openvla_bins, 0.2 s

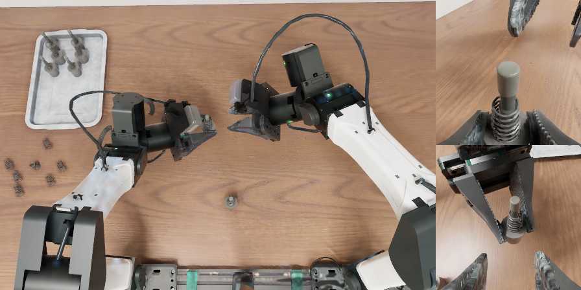R 34 -52 750, -80 15 58, 6 -94 33, 36. L -22 -40 800, 89 -21 40, 35 88 -32, 26. Camera 888, -2 -32 -95

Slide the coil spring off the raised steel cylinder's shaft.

112 127 134 129 130 127 95 128 128 128 128 128 128 0
